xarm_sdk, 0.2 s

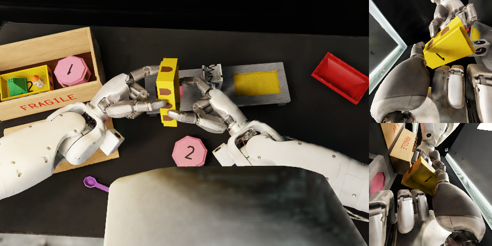R 413 72 158, 2 100 -7, -90 5 42, 74, tips -64 -48 202, -65 -137 202, -28 -75 100, -8 -78 93, 10 -86 82. L 425 96 185, -2 -100 7, 90 -5 -43, 80, tips -57 52 198, -58 146 198, -26 77 97, -6 79 93, 13 86 84. Camera 175 37 783, 30 2 -96, 6 -100 0
right.set_servo_cartesian([413.4, 71.7, 157.7, 99.5, 64.6, -172.4])
right.set_gripper_position(660)
right.move_thumb(-64.2, -48.0, 202.2)
right.move_index(-64.7, -137.1, 202.3)
right.move_middle(-28.3, -74.8, 99.6)
right.move_ring(-8.3, -77.8, 93.4)
right.move_little(9.9, -85.7, 81.7)
left.set_servo_cartesian([425.0, 96.2, 185.4, -80.4, 64.3, -172.4])
left.set_gripper_position(674)
left.move_thumb(-57.4, 51.7, 197.9)
left.move_index(-57.8, 146.0, 198.0)
left.move_middle(-26.0, 77.3, 97.3)
left.move_ring(-5.5, 79.4, 93.0)
left.move_little(13.1, 86.4, 83.8)

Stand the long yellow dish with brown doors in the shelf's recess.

right.set_servo_cartesian([413.4, 71.8, 157.8, 99.5, 64.6, -172.5])
right.set_gripper_position(278)
left.set_servo_cartesian([425.8, 115.5, 184.3, -81.3, 64.7, -173.2])
left.set_gripper_position(701)
left.move_index(-57.5, 145.4, 198.1)
